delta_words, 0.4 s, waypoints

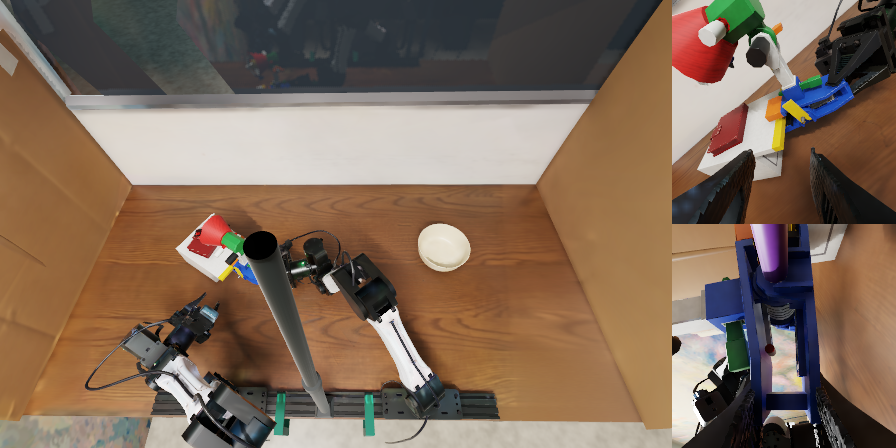R -231 925 420, -97 6 -24, 8 99 -6, 33. L -349 851 317, 33 25 91, 74 53 -42, 35. Camera 1017, -1 83 55, 100 1 0

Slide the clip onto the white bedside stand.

R left 11 up 1 away 7 tipaway 0 close 12 L right 0 tipaway 0 open 1
